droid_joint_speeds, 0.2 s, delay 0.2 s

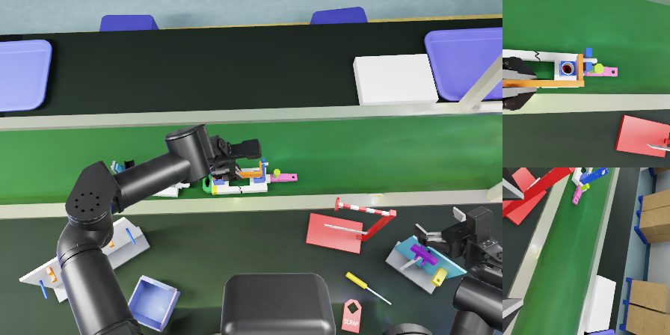R joints 23 -20 -42 -133 1 54 65, 354 -427 252, 75 33 -57, 40 -92 -1, 107. L joints -83 32 -104 -84 42 40 -41, 508 88 150, 3 -34 -94, -100 -6 0, 8. Camera 76 23 1252, 38 2 -92, 1 -100 -2

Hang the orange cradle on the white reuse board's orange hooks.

[0.00, 0.00, 0.00, 0.00, 0.00, 0.00, 0.00, 0.00, -0.04, 0.02, 0.00, -0.04, 0.02, 0.03, -0.01, 1.00]
